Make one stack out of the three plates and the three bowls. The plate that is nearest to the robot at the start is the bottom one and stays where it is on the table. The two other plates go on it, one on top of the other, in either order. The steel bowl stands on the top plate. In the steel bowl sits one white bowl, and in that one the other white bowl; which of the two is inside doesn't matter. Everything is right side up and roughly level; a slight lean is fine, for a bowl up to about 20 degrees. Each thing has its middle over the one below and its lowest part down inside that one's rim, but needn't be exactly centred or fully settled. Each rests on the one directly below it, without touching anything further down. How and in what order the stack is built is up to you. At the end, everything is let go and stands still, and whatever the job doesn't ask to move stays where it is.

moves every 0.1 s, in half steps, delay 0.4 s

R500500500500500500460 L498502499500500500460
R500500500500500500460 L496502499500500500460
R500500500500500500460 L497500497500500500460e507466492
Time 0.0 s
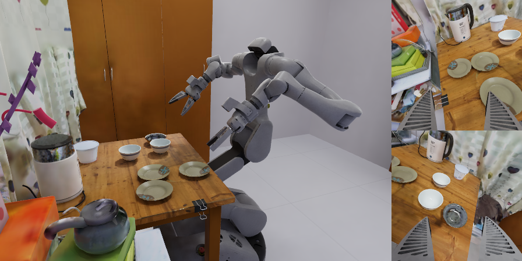C520 R473599617427563473439459568119e556563709 L513610494427564476496531595119e646560481

R500500500500500500460e507476509 L499500497500500500460e507466492
R500500500500500500468e507476509 L505508504501500498460
R505506498501500498492 L502504501500500500482
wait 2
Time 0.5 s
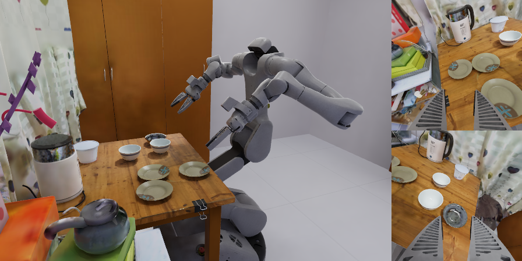C520 R473599617427563473440459568053e556563710 L512610493427564476496531595053e647558481

hold
hold
hold
hold
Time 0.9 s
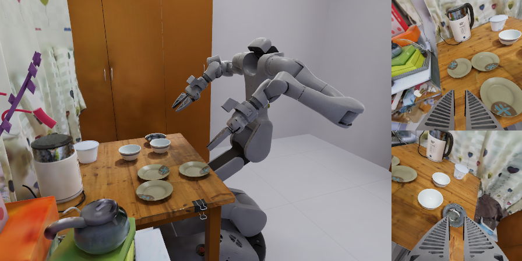C520 R473599617427564474439459568031e557561710 L512610494427564476496531595023e647557481

hold
L496502499504498499500e498500499
L489512494516490502500e497510501
L476522483535480504500e497526508
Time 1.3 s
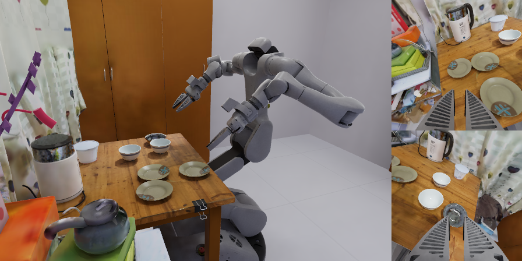C520 R473599616428564473439459568031e557560711 L512610494427564476496531595023e647557481

L466530477553472506500e495542515
L451534470564466510500e491556520
L441536464572460513500e486564522
L434536459577456515500e479568524
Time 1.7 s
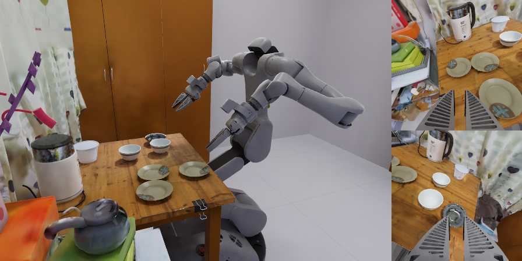C520 R473599617427563473439459568031e557560711 L511613494428566479492523597023e647559481

L427538455581452516500e473572529
L425544450581452516500e466572528
L427548448579454517500e462568529
L432554452571456515500e460562528
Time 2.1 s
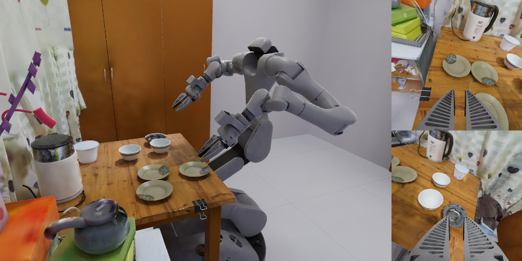C520 R473599617427563473439459568031e557560711 L501620490427568493469476592023e644569485

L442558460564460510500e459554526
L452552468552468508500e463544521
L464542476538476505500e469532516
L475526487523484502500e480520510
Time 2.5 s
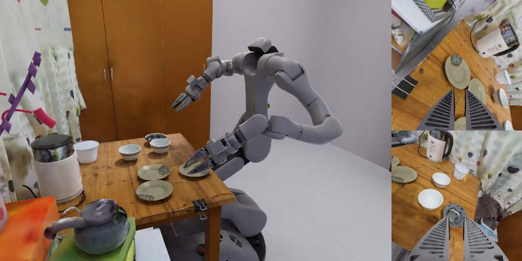C520 R473599617427563473439459568031e557560711 L486630483420560506450429550023e638583490

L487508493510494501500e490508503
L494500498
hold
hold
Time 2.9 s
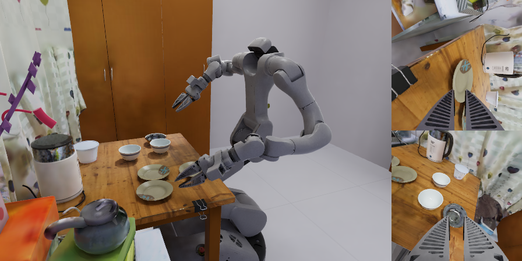C520 R473599617427563473439459568031e557560711 L478639478416554508447416514023e632591494

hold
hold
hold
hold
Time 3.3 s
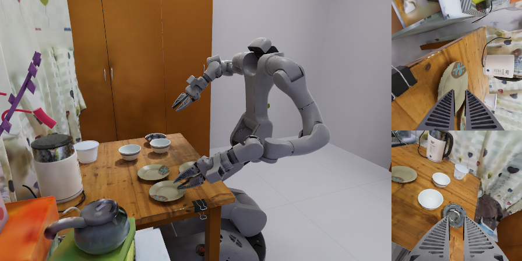C520 R473599617427563473439459568031e557560711 L477640477416554508447416511023e631591494

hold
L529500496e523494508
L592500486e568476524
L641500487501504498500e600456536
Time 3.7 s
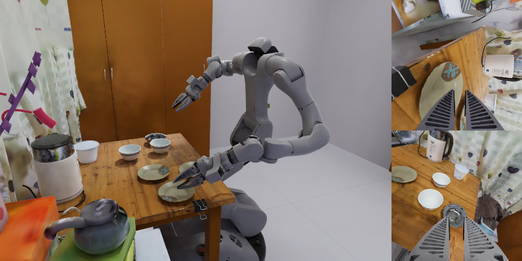C520 R473599617427563473439459568031e557560711 L476639477416553509447416511023e631591495

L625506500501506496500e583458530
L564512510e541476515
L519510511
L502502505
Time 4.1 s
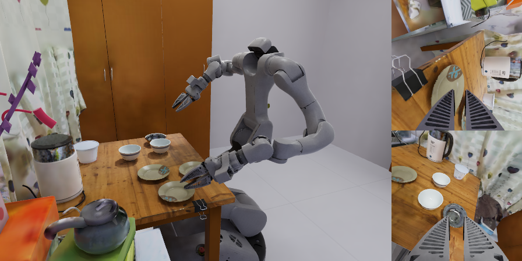C520 R473599617427563473439459568031e557560711 L487637473415552508449415510023e637589497

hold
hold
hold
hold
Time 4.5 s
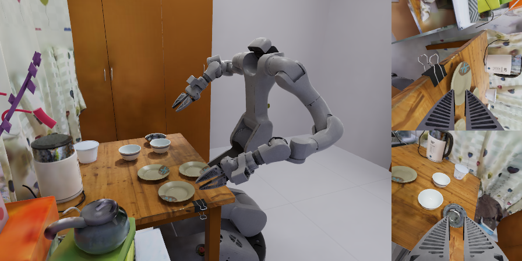C520 R473599617427563473439459568031e557560711 L499638474416553510448415511023e646584500

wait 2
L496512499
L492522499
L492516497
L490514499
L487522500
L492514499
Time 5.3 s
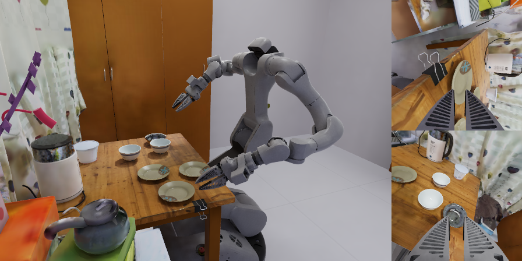C520 R473599617427563473439459568031e557560711 L499640475416553511448416511023e646585500

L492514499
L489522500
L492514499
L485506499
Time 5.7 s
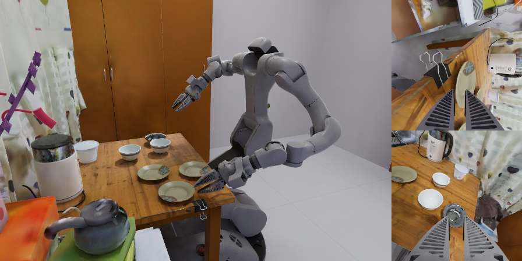C520 R473599617427563473439459568031e557560711 L497644475416554510447416511023e644586500

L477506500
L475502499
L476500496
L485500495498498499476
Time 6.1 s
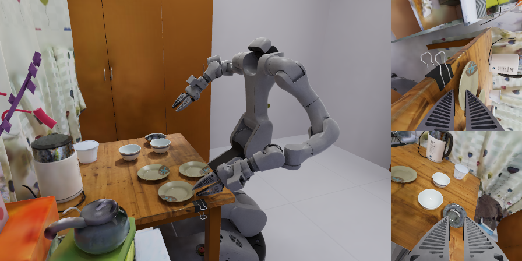C520 R473599617427563473439459568031e557560711 L496647475416554511448416511023e642588500

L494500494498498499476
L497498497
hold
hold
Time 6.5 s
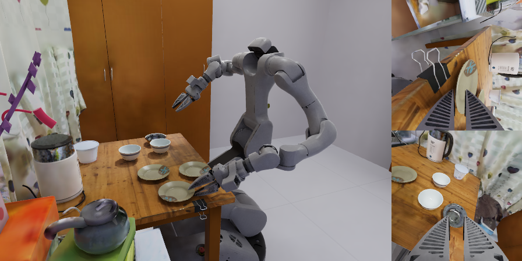C520 R473599617427563473439459568031e557560711 L491647476416553511448416511013e640589499

L499482497
L501464498
L507444517499508502496
L513436536500514500496
L521440554499522497496
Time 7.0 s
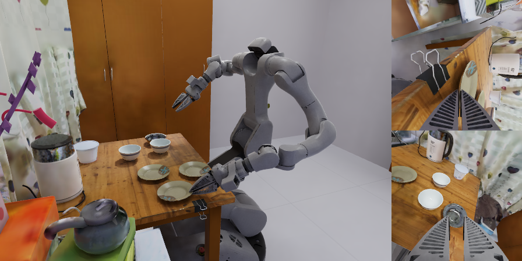C520 R473599617427563473439459568031e557560711 L491647476416554510447416512003e640589499

L525448562499526497496
L516472538498518499496
L506492513498506499496
L503498503
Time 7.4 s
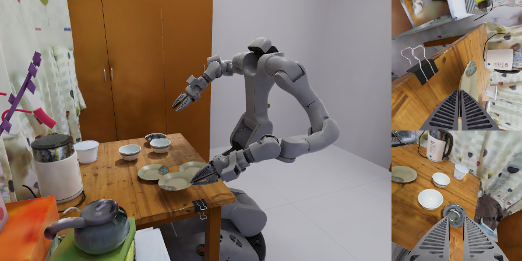C520 R473599617427563473439459568031e557560711 L493636480417554515448416515003e642586497

hold
L500496500
L500496500
hold
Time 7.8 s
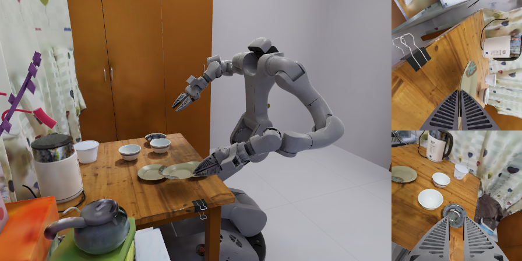C520 R473599617427563473439459568031e557560711 L496632487420555522448417521003e643582493

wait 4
L501500515500508500496e498490487
L510508557496526501497e494464462
L529524604492544497496e490436439
L555540626493554491496e481420429
L571542617498550489496e474424436
L560532575500534489496e479446457
